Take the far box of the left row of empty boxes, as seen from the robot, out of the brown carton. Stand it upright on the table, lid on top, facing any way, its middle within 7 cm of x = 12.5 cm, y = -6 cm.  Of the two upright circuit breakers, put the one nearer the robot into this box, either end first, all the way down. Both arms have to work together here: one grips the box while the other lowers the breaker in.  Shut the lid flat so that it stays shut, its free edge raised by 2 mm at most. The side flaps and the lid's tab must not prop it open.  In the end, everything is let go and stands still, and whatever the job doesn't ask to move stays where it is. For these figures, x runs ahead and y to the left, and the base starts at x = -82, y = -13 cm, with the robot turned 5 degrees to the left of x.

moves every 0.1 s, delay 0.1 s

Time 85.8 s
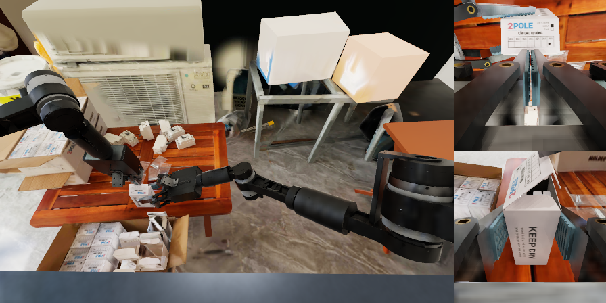C549 R425666340409541500500499600038 L426651344499597525400499500001 E500550

L500503501500500500505
L500503501500500500505
L500503500500500500505
L500503500500500500505
L500503501500500500505
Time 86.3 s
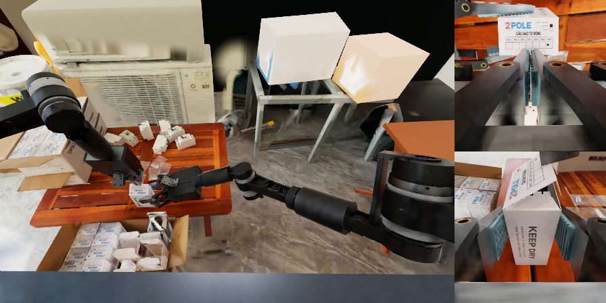C549 R425666340409541500500499600038 L425652344499597525400499500001 E500550

L500503501500500500505
L500503501500500500505
L500502501500500500505
L500502500500500500505
L500501500500500500505
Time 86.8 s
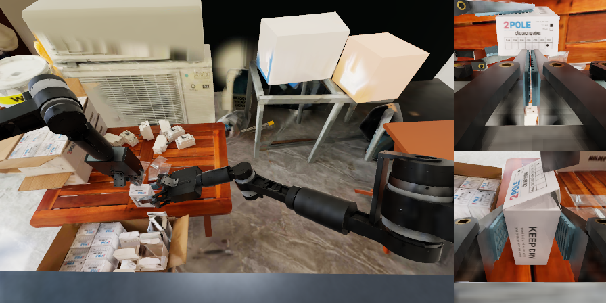C549 R425666340409541500500499600038 L425653345499597525400499499001 E500550

L500501500500500500505
L500501500500500500505
L500500500500500500505
L500500500500500500505
L500501500500500500505
L500502500500500500505
L500502501500500500505
L501502501500500500505
L500502500500500500505
L500502500500500500505
L500502500500500500505
